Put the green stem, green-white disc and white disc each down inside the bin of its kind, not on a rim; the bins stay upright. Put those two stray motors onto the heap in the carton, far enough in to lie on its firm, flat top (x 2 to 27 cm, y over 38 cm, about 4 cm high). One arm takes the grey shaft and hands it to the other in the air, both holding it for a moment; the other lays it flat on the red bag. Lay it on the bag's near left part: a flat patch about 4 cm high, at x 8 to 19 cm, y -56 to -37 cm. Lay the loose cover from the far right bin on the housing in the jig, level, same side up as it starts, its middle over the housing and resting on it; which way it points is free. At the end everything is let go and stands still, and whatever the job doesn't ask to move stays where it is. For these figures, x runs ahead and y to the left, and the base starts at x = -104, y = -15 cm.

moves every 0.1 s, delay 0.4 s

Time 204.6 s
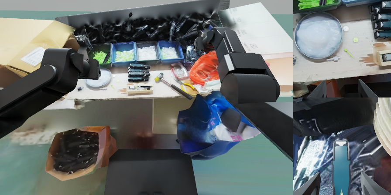C560 R576611400493583555599501512052e582568295 L444591332502587549600500496039e385558264

R502516495
R500500500500500500500
R500500500
hold
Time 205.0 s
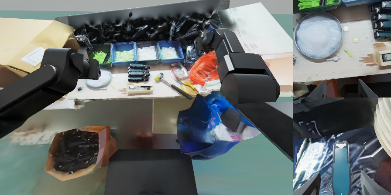C560 R576611401492582557599501512052e582568295 L444591332502587549600500496039e385558264

hold
R500502499
R500501499
R500501500500500500495
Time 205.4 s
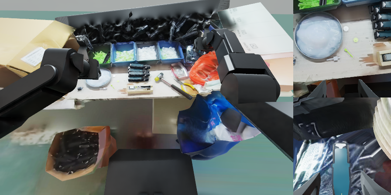C560 R576611401492581558599501512052e582568295 L444591332502587549600500496039e385558264

R500500500501500500495
R499500500500500500491
R499500500500500500491
R499501500500500500491
R499500501501500500491
R499500500501500500491
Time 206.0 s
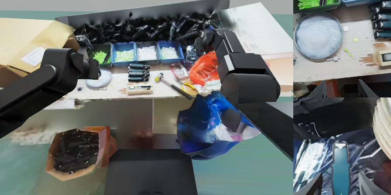C560 R576611401492581558599501512045e582568295 L444591332502587549600500496039e385558264

R500501499500500500491
R500503499500500500491
R500502499500500500491
R500502499500500500491
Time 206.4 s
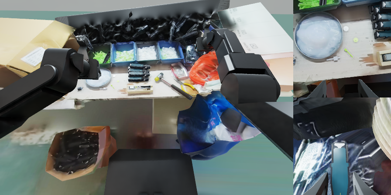C560 R576611401492581558599501512030e582568295 L444591332502587549600500496039e385558264

R500502500500500500492
R500502499500500500492
R500503499500500500495
R500502500500500500505
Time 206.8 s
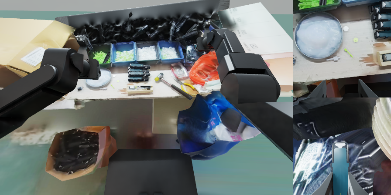C560 R576611401492581558599501512018e582568295 L444591332502587549600500496039e385558264

R498495500
R497488500
R495474503
R493462506
